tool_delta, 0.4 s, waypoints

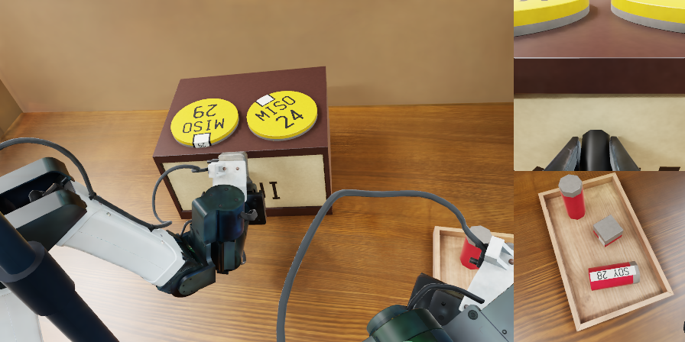R 171 498 221, 40 72 57, 82 0 -57, 95. L -122 568 548, 9 16 98, 100 0 -9, 16. Camera 700, -12 71 70, 99 16 0

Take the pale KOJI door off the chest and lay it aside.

R500500500500500500500 L506499499500501500484
